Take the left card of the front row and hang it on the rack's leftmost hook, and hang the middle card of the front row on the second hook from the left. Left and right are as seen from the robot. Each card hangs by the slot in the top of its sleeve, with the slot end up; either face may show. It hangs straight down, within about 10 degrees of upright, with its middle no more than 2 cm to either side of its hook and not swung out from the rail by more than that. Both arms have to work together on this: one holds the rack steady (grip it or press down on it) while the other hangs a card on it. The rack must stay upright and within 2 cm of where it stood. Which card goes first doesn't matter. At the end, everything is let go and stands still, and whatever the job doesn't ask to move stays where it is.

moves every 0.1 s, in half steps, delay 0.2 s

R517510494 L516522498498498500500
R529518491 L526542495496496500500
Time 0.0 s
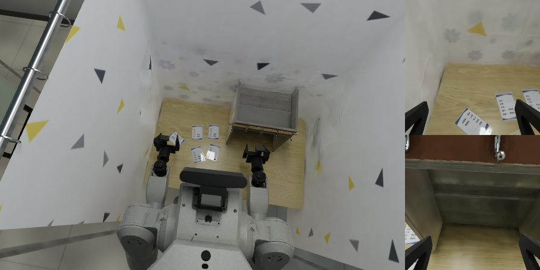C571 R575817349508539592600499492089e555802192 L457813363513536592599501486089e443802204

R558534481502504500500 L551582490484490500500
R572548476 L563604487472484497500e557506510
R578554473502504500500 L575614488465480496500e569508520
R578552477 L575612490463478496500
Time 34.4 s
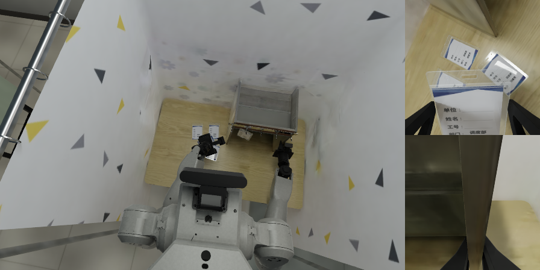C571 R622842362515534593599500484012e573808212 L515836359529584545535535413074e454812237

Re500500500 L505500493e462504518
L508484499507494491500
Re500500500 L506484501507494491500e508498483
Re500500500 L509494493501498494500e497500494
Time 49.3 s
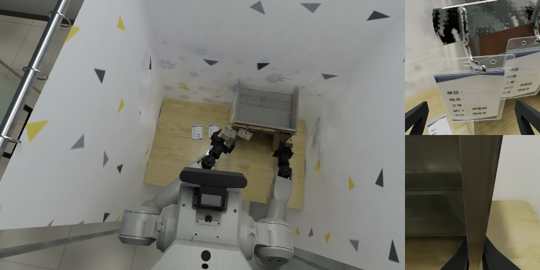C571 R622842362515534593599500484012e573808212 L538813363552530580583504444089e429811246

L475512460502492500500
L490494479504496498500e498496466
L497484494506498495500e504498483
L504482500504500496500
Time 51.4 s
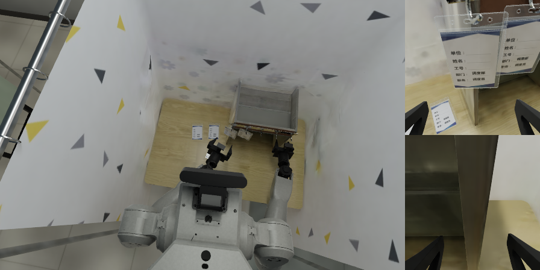C571 R622842362516534593599500483073e573808212 L533817354548530583586504449089e427809235

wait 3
R500500496
R499500494
R495502472
R491504453
R487504421
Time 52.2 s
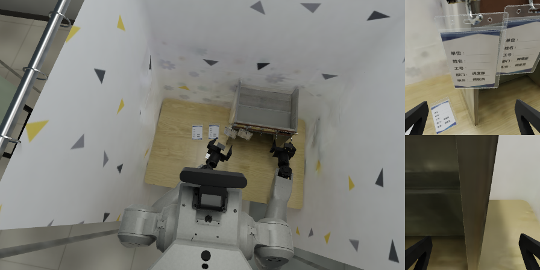C571 R622843361516534593599500483089e573808211 L533817354548530583586504449089e427809235

R483506401
R483506405
R483510419
R489504457
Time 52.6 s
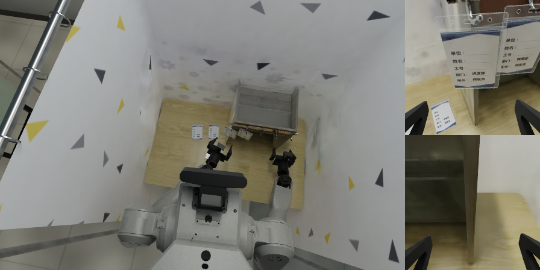C571 R621842347517534593598499483089e570805200 L533817354548530583586504449089e427809235

R494498487
R498496500
R498494502
R500494502
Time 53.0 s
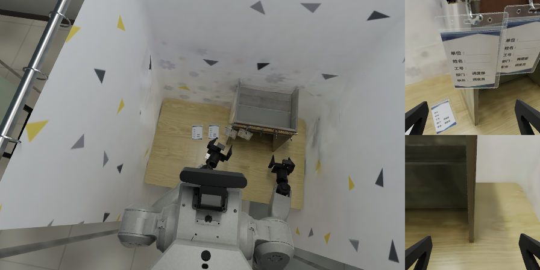C571 R619844339517535592598499482089e567802192 L533817354548530583586504449089e427809235

hold
hold
hold
hold
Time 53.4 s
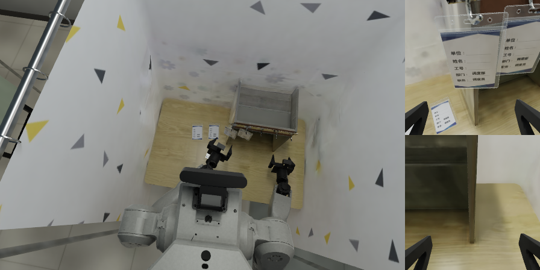C571 R619844339516535592598500483089e567802192 L533817354548530583586504449089e427809235

hold
hold
hold
hold
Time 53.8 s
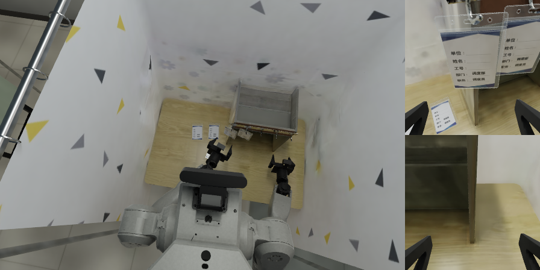C571 R619844339516535592599500483089e567802192 L533817354548530583586504449089e427809235

hold
hold
hold
hold
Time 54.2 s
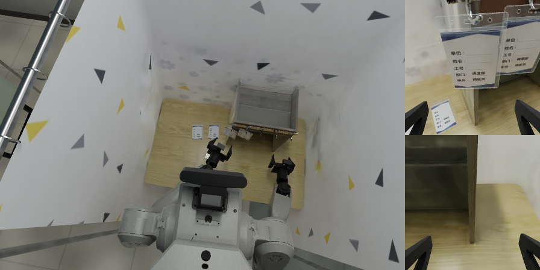C571 R619844339516535592599500483089e567802192 L533817354548530583586504449089e427809235

hold
hold
hold
hold
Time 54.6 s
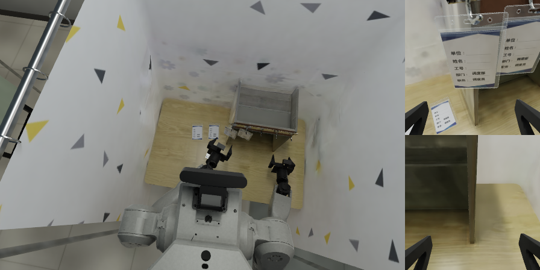C571 R619844339516535592599500483089e567802192 L533817354548530583586504449089e427809235

done
